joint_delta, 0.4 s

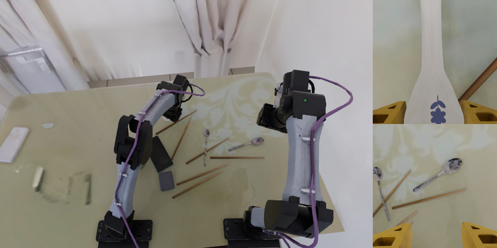R joints -11 81 94 -81 -4 7, 290 -276 269, 38 0 -93, -27 -96 -11, 35. L joints -23 133 114 -63 -17 4, 464 83 55, 24 22 -95, -40 -87 -30, 39. Camera -93 -16 915, 51 2 -86, -1 -100 -2

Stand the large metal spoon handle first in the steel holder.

R509547473520510627499 L490392451443418705461
